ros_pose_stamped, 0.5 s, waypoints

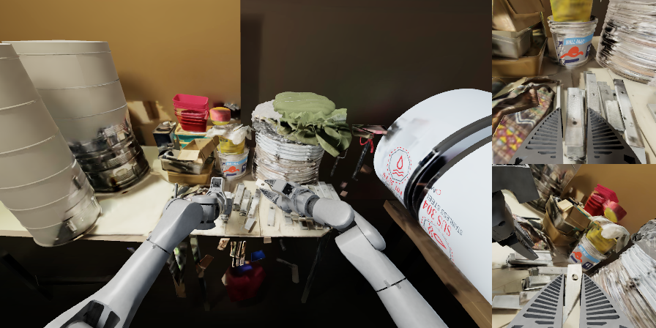R 665 -48 179, 79 50 -34, 59 -52 62, 28. L 694 120 72, 78 -6 -62, -7 -100 0, 45. Base. Camera 52 27 670, 84 0 -54, 1 -100 1
right_pose: {position: {x: 0.6653, y: -0.0481, z: 0.1789}, orientation: {x: 0.656, y: 0.490, z: 0.573, w: 0.044}}
right_gripper: {position: 0.0275}
left_pose: {position: {x: 0.6939, y: 0.1203, z: 0.0721}, orientation: {x: 0.899, y: -0.033, z: 0.436, w: 0.015}}
left_gripper: {position: 0.0452}
base: {forward: 0.0000, left: 0.0000, turn_left: 0.000}

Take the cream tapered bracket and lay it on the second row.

right_pose: {position: {x: 0.6613, y: -0.0941, z: 0.1378}, orientation: {x: 0.762, y: 0.344, z: 0.549, w: 0.022}}
right_gripper: {position: 0.0000}
left_gripper: {position: 0.0464}
base: {forward: -0.0002, left: 0.0001, turn_left: 0.000}
